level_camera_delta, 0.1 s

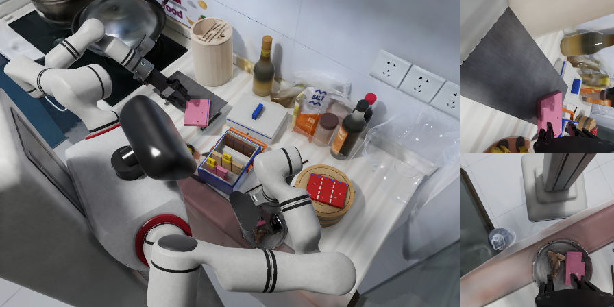R 98 889 335, 0 100 0, -43 0 90, 35. L -158 842 744, 71 68 -18, 68 -73 -5, 31. Camera 978, 0 84 54, 100 0 0

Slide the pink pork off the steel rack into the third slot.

R500500500500500500501 L489505484497494476499
